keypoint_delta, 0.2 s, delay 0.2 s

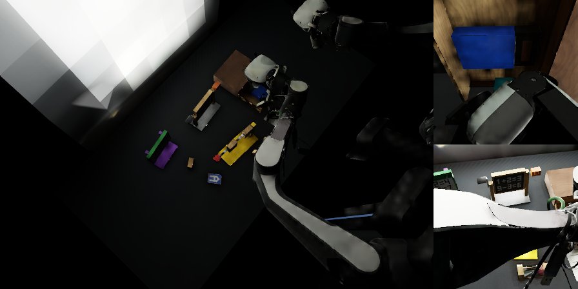R 313 821 626, -15 99 -7, -40 0 92, 49, tips -47 -109 67, -48 -35 73, -30 -74 2, -42 -74 -12, -52 -71 -29. L 179 952 547, 30 87 39, -78 -1 62, 27, tips 11 -95 77, 11 -42 79, 18 -73 14, 36 -72 6, 55 -70 -2. Camera 1011, 0 96 29, 100 0 0

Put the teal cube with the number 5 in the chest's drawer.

R508499507492499491490499505t500500500i500500500 L502517499522500482480499515t500500500
